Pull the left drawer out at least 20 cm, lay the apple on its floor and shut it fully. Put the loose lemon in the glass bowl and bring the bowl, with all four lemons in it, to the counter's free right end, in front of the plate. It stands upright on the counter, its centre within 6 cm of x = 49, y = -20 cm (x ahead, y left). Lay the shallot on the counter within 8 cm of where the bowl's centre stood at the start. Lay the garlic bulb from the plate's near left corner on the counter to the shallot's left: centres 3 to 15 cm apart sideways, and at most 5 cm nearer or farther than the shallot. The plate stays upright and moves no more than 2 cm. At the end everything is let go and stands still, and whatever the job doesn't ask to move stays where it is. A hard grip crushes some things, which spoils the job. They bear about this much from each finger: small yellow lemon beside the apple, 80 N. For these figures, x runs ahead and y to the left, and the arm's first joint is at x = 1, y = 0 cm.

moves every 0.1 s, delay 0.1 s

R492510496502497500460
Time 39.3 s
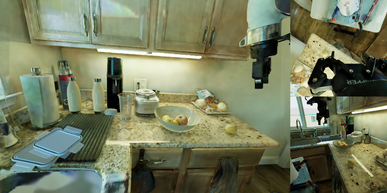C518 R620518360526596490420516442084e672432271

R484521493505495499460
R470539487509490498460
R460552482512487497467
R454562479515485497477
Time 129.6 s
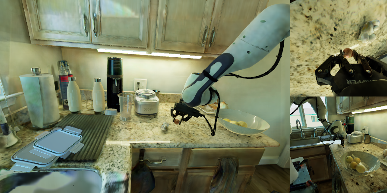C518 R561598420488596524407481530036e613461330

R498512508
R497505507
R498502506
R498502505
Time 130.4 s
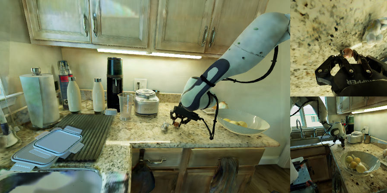C518 R561602421488596524407481531036e612464333

R500502502500499500518
R500501501500499500511
hold
R499496499
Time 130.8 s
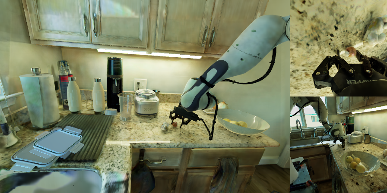C518 R561603422488596524407480531054e612465334

R500497499
R500497498
R501497498
R501497498
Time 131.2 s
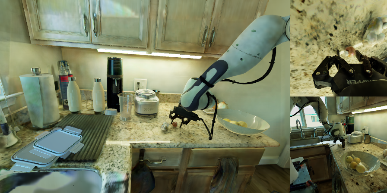C518 R561603422487596524407480531054e612465334

R501497498
R501497498
R501497498
R501498498
R501498498
R502499498
R502500497
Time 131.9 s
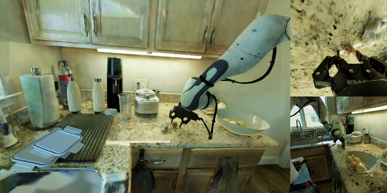C518 R561602422487596524407480531054e612465334

R502500497
R501500498
hold
hold
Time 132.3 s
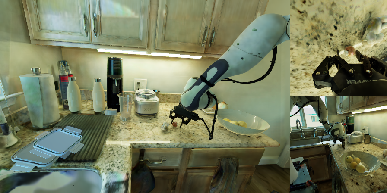C518 R561602422487596524407480531054e612465334

hold
R502486496
R504473493
R507451483
R509434473
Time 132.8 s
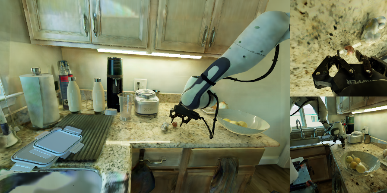C518 R561599421487596525407479530054e613462331

R509428455
R509427440
R509436434
R509445434
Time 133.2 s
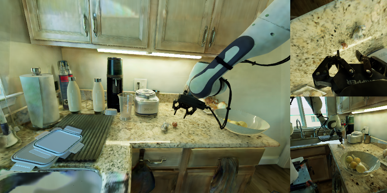C518 R561579412487596526406479529054e621449320

R509459447
R509469461
R508481478
R506489492
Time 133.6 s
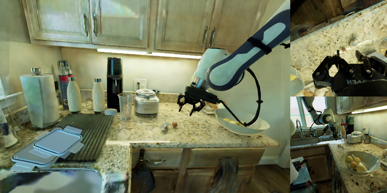C518 R562566395486596524406480529054e632438310

R504494500
R502497504
R501497505
R499496505
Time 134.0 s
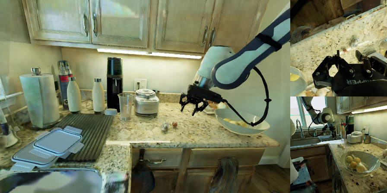C518 R564565393486596523407480529054e636436309

R499496504
R498497504
R498497503
R498498503
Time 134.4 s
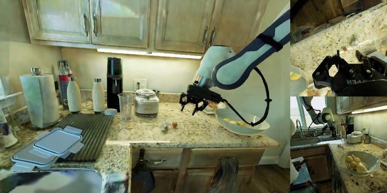C518 R564565394487596524407480531054e636436309

R499499502
hold
hold
hold
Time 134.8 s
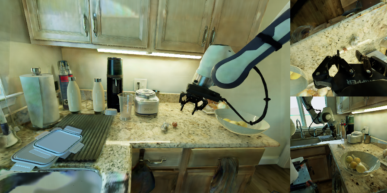C518 R563564394487596524407480531054e636436309

hold
hold
hold
hold
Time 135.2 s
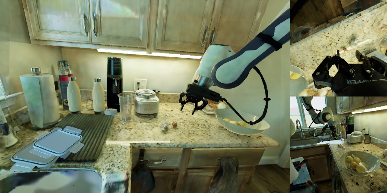C518 R563564394487596524407480531054e636436309

hold
hold
hold
hold
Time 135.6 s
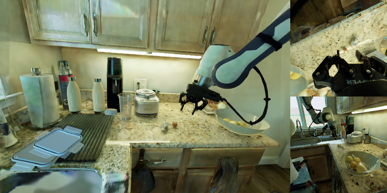C518 R563564394487596524407480531054e636436309

hold
hold
hold
hold
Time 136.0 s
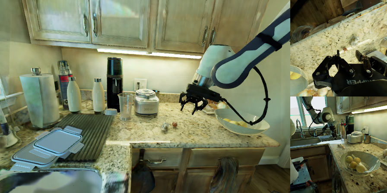C518 R563564394487596524407480531054e636436309

done
